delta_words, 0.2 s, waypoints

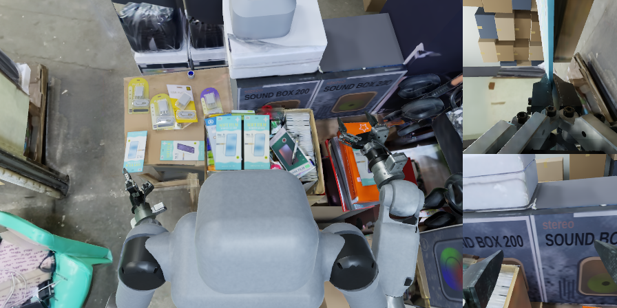R 373 934 442, -24 27 93, 97 0 25, 88. L -445 1309 372, -46 14 88, 6 99 -12, 4. Camera 1316, 0 95 32, 100 0 0

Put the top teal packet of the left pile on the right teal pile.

L right 2 up 12 near 2 tipaway 0 close 4
